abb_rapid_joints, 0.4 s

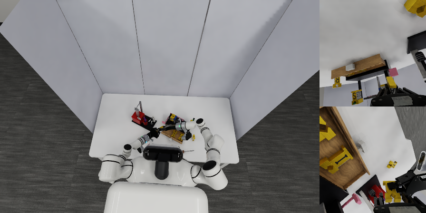R joints 47 109 -117 -26 119 59 121, 390 11 131, 10 81 -57, -62 50 61, 50. L joints 0 -121 113 70 -100 -23 -70, 381 40 107, 66 -61 -44, 72 67 15, 14. Camera -151 -2 1458, 48 3 -88, 7 -100 0
T_ROB_R: MoveAbsJ [47.1,108.6,-117.2,-26.2,119.1,59.0,120.6], vmax, fine, tool0;
T_ROB_R: g_MoveTo 49.6;
T_ROB_L: MoveAbsJ [0.3,-120.8,112.9,69.6,-99.6,-23.2,-70.5], vmax, fine, tool0;
T_ROB_L: g_MoveTo 13.8;

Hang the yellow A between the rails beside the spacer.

T_ROB_R: MoveAbsJ [47.2,108.6,-117.1,-25.9,119.2,59.1,120.4], vmax, fine, tool0;
T_ROB_R: g_MoveTo 24.4;
T_ROB_L: g_MoveTo 0.0;
